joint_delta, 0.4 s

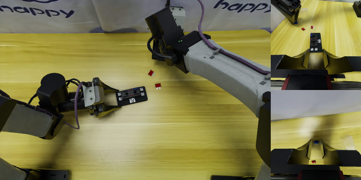R joints 34 124 85 -22 19 32, 426 -72 18, 57 -2 -82, -5 -100 -2, 33. L joints -19 113 20 67 57 22, 257 82 18, 20 -95 -24, -98 -21 0, 50. Camera 143 11 629, 23 2 -97, 3 -100 -1

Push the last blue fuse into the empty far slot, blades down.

R500500496498500499474 L498501498504483497485
